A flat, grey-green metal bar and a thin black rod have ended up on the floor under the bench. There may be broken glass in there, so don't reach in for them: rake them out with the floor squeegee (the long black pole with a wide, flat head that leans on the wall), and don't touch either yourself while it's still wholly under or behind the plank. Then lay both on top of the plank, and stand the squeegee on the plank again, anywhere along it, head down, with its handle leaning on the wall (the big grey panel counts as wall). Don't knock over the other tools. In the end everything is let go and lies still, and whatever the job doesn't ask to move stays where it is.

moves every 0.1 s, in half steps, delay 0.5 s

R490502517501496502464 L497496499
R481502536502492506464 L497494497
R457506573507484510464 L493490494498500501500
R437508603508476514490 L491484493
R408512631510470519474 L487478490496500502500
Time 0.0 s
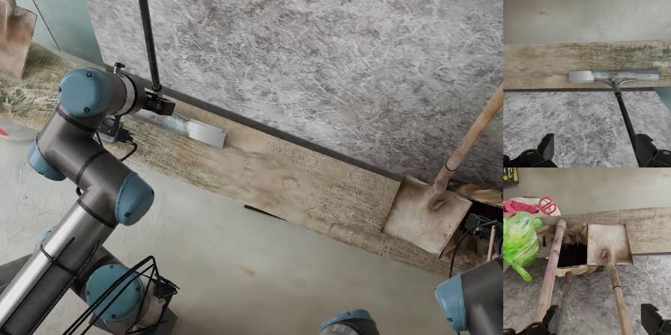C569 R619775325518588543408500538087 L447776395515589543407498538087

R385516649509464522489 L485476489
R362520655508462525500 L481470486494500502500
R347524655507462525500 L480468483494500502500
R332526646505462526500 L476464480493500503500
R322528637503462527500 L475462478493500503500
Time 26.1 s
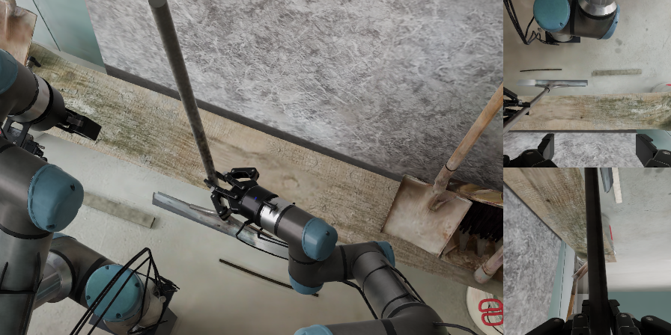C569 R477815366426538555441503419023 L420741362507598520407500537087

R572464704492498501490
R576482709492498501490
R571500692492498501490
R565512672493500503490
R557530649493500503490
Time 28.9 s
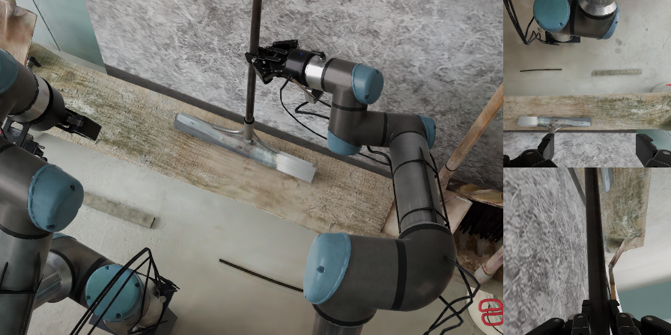C569 R499801436424543549440484421023 L420741362507598520407500537087

hold
hold
hold
hold
hold
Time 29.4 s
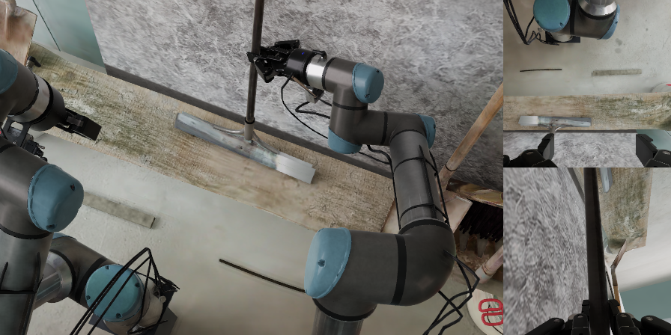C569 R500803438424543549439482423023 L420741362507598520407500537087

R500500500500500500529 L499516509494496501487
R500500500500498500529 L499532518490492502487
R500500500500498500529 L495568535483484505487
R500500500500498500529 L493598551476476510490
R516490491500500500526 L486634558469468513500
R532484482499500498511 L477662564463462516500
R554472464 L466682558461458515500
R570462450 L459694552459456515500
R569480432498500494500 L450700536457454516500
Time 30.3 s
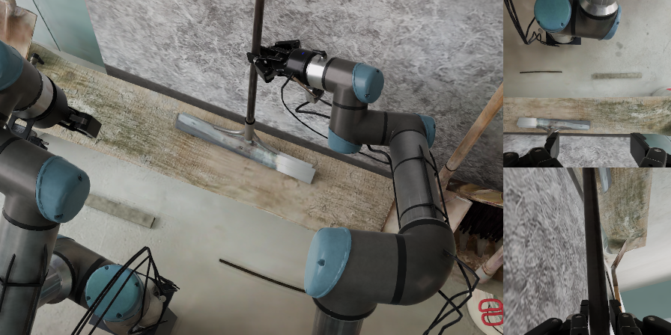C569 R500803438424543549440481423033 L420745364506598516406500535076

R561498419497500493500 L445702524457454516500
R541542398493500483500 L439704511457454516500
R524578379489500479500 L435704502459456515500
R514610359486500473500 L434704493461458517500
R506630345483498470500 L434704489466458517500
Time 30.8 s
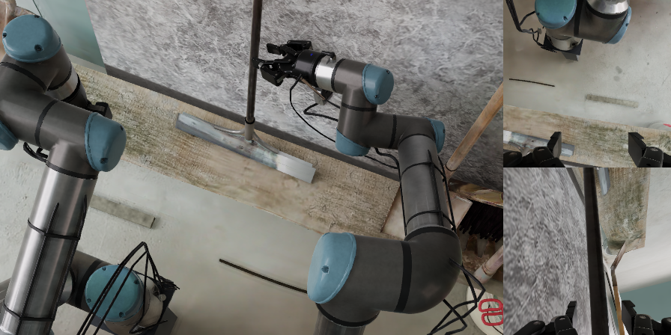C569 R506801434424544549440481422052 L417768373497600498401497516074

R501646339482498468500 L435704484468462518500
R495656337482496468500 L433704481473464518500
R493664342482494468500 L434704478476466521500
R491670347485492470500 L433704476481468521500
R489676352485492470500 L435706476486472523500
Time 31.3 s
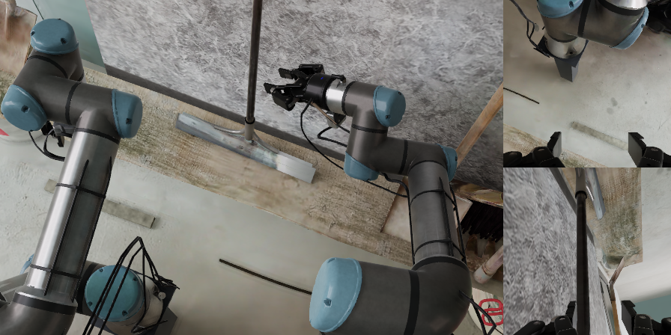C569 R512808419428552547438483423052 L408799375492596475401490494074

R486680356486490471500 L437706475491474525500
R485680358486490471500 L438706477497478528500
R485682358486490471500 L436704477502480530500
R487682358486490471500 L436704484510482535500
R487682358486490473500 L435704486516484537500
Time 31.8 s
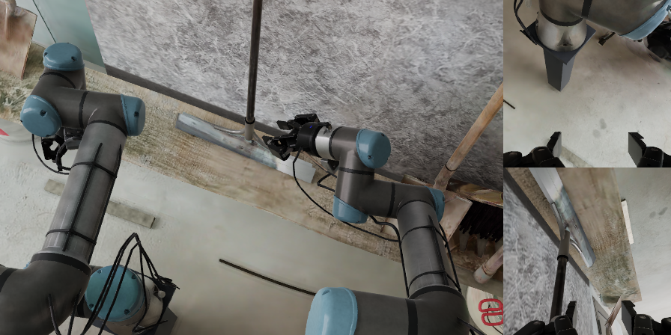C569 R512831396437567540437486423052 L398829373489591460405478478074

R490680354486490473500 L437704494525482537500
R491678352487488471500 L438704503531480537500
R495678352487488469500 L444702517537472530500
R499678355486486467500 L450702530541466524500
R504684366485484465500 L460698550541458515500
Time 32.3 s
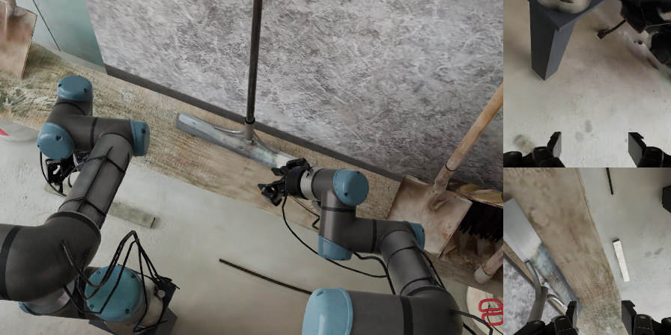C569 R510858375446578531440490421052 L389861371480588457412465467074

R508692377483482461500 L467696564541452504500
R512702401485480459500 L474694576539448494500
R515710422484478457500 L478694586538448486500
R513716449485476459500 L479694589535448481500
R512720473485476459500 L478694590534448477500
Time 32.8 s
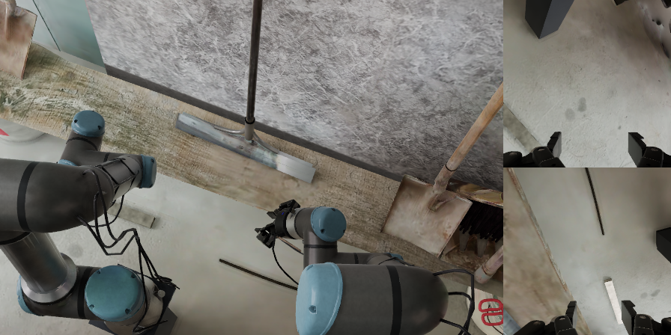C569 R508886354457588522443493418052 L380892373469590469424457451074

R510724483485476461500 L474698583533450475500
R510726487488476462500 L473700575533452475500
R511714485490476465500 L472690557531456476500
R511700480490478467500 L471680545529460477500
R510664478493482473500 L475648528524466481500
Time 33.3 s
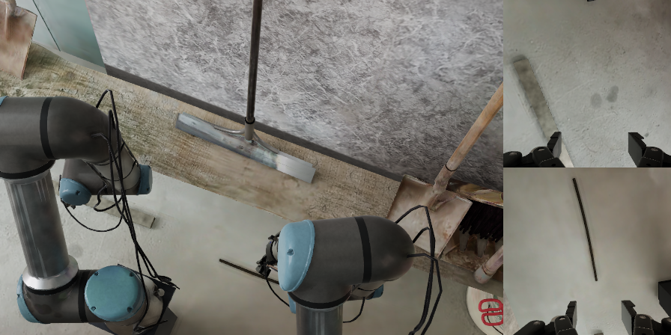C569 R510916340475596511451497413052 L376921384479596480440471426074

R508630479493486479500 L479618518520474485500
R506586484496490486500 L487580510513482490500
R504552489499494492500 L492548506508490494500
R504528494 L496526502504494498500
R501514497 L498512501
